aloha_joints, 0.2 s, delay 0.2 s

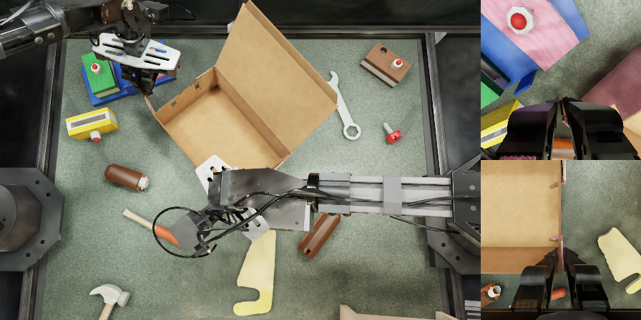R joints -4 29 -9 -2 70 -41, 39 11 71, 1 1 -100, -76 -64 -1, 5. L joints 47 19 8 -6 75 -26, 259 201 68, -23 5 -97, -23 -97 1, 2. Camera -1 2 712, 18 1 -98, 1 -100 0
[0.819, 0.326, 0.147, -0.097, 1.302, -0.446, 0.04, -0.074, 0.511, -0.166, -0.040, 1.230, -0.715, 0.09]

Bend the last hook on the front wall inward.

[0.749, 0.359, 0.095, -0.033, 1.344, -0.214, 0.00, -0.074, 0.511, -0.166, -0.040, 1.230, -0.715, 0.01]
